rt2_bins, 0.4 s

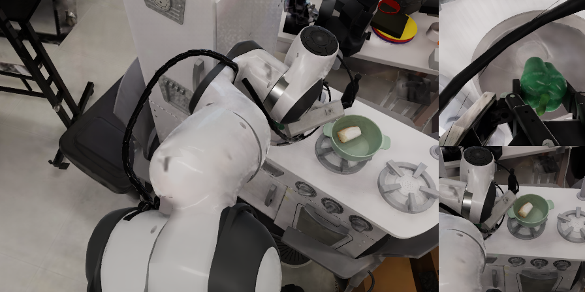R 749 -237 286, 21 5 -98, -38 92 -3, 46. Camera 199 -70 1064, 51 -1 -86, -2 -100 0

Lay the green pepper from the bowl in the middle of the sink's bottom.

0 129 128 107 127 128 128 238
